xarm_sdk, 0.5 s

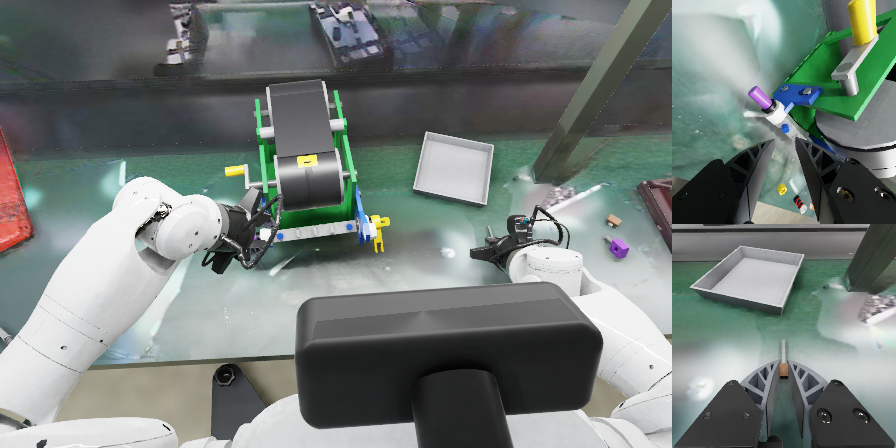R 442 -304 13, 68 -1 -73, -2 -100 0, 9. L 418 150 143, 36 -39 -85, 70 -49 52, 35. Camera 11 48 872, 50 -3 -87, -5 -100 0
right.set_servo_cartesian([441.8, -303.7, 13.0, -179.6, -43.0, -1.3])
right.set_gripper_position(82)
left.set_servo_cartesian([418.1, 149.7, 142.6, 148.5, 5.6, 51.3])
left.set_gripper_position(330)

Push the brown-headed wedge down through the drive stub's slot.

right.set_servo_cartesian([441.8, -303.1, 53.9, -179.6, -42.9, -1.4])
right.set_gripper_position(0)
left.set_servo_cartesian([418.3, 149.9, 142.6, 148.5, 5.6, 51.4])
left.set_gripper_position(339)
